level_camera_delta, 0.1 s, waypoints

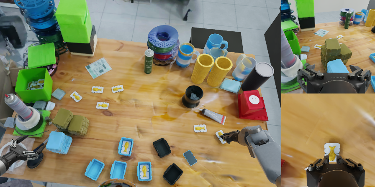R 491 1202 390, -18 91 36, -89 0 -45, 20. L -469 1010 299, 38 59 71, 89 -2 -46, 103. Camera 1233, 2 88 48, 100 -2 0

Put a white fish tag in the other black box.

R499495501501501500480
